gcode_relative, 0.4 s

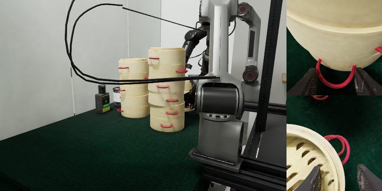R 337 -199 142, 23 42 -88, 87 -49 -1, 41. L 226 -108 32, 57 -46 -69, -64 -77 -2, 41. Camera -106 773 289, 53 -82 -22, -84 -54 0

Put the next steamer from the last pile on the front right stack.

T1 G91 G1 X1.7 Y-0.3 Z28.1 A0.0 B-0.2 C0.0 S42.1
T2 G91 G1 X0.0 Y0.0 Z0.0 A0.0 B0.0 C0.0 S0.0
